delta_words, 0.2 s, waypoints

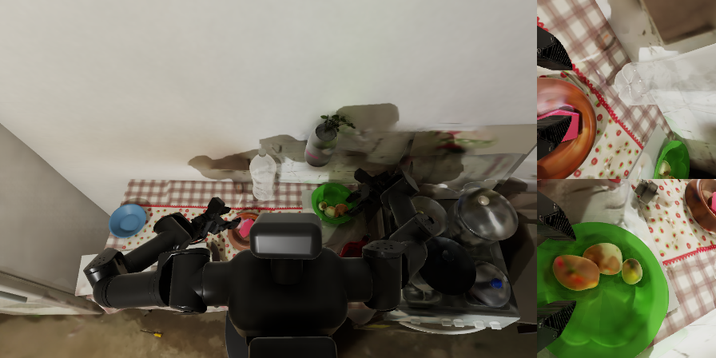R 349 1340 596, -56 82 -9, 25 27 93, 72. L -161 1279 534, 50 69 52, 72 0 -69, 55. Camera 1399, -1 87 49, 100 1 0

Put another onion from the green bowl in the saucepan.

R left 7 down 11 near 1 tipaway 0 open 1 L right 0 tipaway 0 open 1
